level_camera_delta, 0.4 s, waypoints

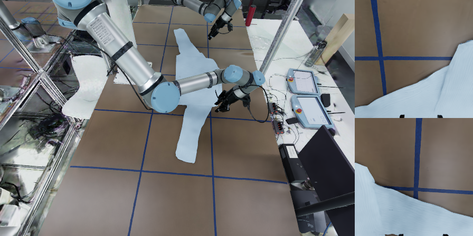R 239 862 693, -51 85 10, -6 8 -100, 44. L 270 844 1432, -52 85 -4, -4 -7 -100, 44. Camera 993, 0 82 58, 100 0 0

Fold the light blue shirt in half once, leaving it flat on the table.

R484414435493503464499 L496414567501502463501
